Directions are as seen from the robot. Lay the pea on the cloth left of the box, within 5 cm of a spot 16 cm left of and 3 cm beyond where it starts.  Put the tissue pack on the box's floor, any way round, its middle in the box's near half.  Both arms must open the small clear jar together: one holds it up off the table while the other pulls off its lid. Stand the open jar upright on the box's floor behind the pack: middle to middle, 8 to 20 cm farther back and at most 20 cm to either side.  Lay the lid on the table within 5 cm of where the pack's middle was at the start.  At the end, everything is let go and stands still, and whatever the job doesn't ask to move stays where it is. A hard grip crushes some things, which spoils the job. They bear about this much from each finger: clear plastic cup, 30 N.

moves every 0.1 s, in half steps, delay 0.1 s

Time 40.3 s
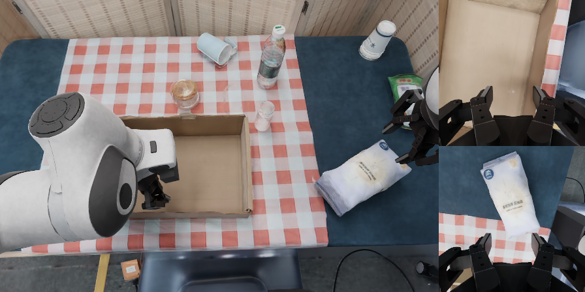C566 R593630305492600498518500402055e574528195 L476655290520598503519499402054e447528194

R566530533496486502500 L570508496504490498500
R568532536496486504500 L576508498502490498500
R570534538496486504500 L580508502502490496500
R576536542498484506500 L592508503502488496500
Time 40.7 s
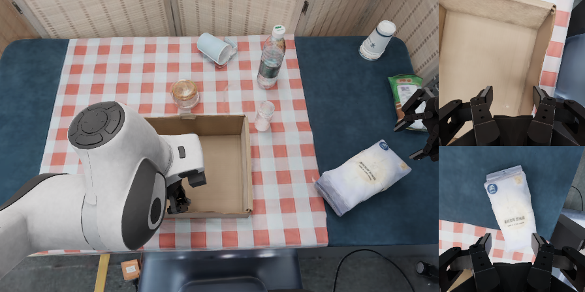C566 R603634309491599496526499403055e576527205 L489656289519598504523500403054e448527195

R562532535498488504500 L574506502502490496500
R564536537496488506500 L578508502502490496500
R566538537496486506500 L582508502502490496500
R574542542498484506500 L594508501502488496500
